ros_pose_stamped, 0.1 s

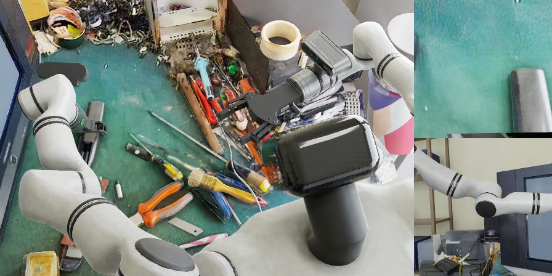R 311 -5 226, -23 97 -7, 97 23 0, 61. L 551 263 17, 40 -16 -90, -37 -93 0, 45. Camera -159 221 956, 53 -19 -83, -34 -94 0
right_pose: {position: {x: 0.3112, y: -0.0053, z: 0.2262}, orientation: {x: -0.454, y: -0.572, z: -0.423, w: 0.536}}
right_gripper: {position: 0.0615}
left_pose: {position: {x: 0.5506, y: 0.2634, z: 0.0169}, orientation: {x: 0.958, y: -0.184, z: 0.217, w: 0.040}}
left_gripper: {position: 0.0454}

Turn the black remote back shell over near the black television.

right_pose: {position: {x: 0.3112, y: -0.0053, z: 0.2262}, orientation: {x: -0.453, y: -0.573, z: -0.424, w: 0.536}}
right_gripper: {position: 0.0620}
left_pose: {position: {x: 0.5522, y: 0.2599, z: 0.0178}, orientation: {x: 0.957, y: -0.184, z: 0.220, w: 0.044}}
left_gripper: {position: 0.0339}
